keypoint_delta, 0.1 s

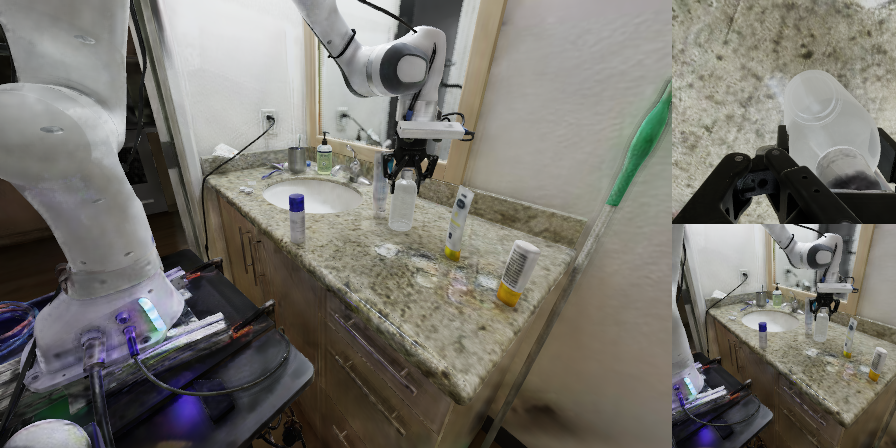R 186 224 655, 0 100 -2, -100 0 -4, 61. Camera 330, 1 45 90, 100 -2 0

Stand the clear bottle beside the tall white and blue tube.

R502503500459500500539500503
